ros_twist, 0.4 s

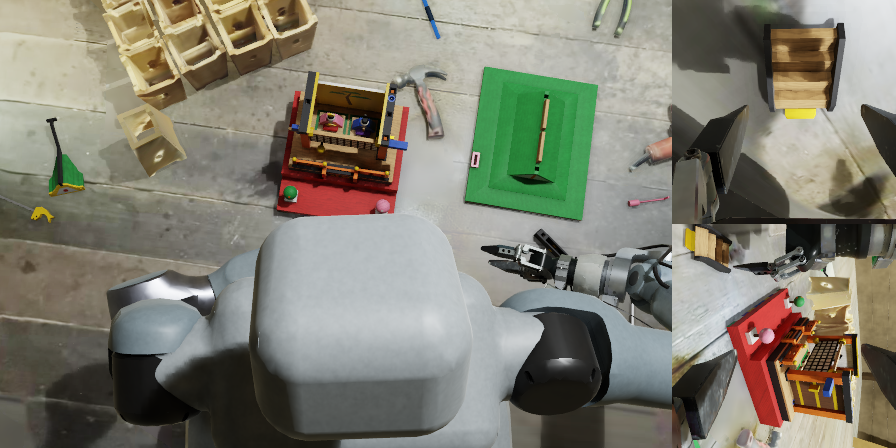R 169 -270 218, 27 88 -39, 20 34 92, 82. L 136 -63 62, -14 -14 -98, 76 -65 -1, 71. Camera 13 18 1544, 17 -1 -99, -3 -100 0

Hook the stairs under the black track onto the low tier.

right_twist: {linear: {x: 0.000, y: 0.000, z: 0.000}, angular: {x: 0.00, y: 0.00, z: 0.00}}
right_gripper: {position: 0.082}
left_twist: {linear: {x: -0.003, y: -0.004, z: -0.023}, angular: {x: 0.00, y: 0.00, z: 0.00}}
left_gripper: {position: 0.071}
